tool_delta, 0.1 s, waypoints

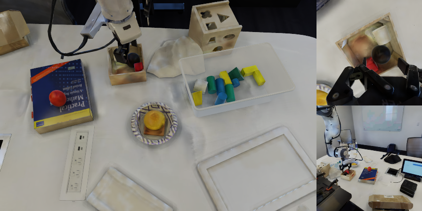R -105 668 553, 4 99 10, 33 -11 94, 74. Camera 749, -1 89 46, 100 1 0

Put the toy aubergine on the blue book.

R499497525502498504501
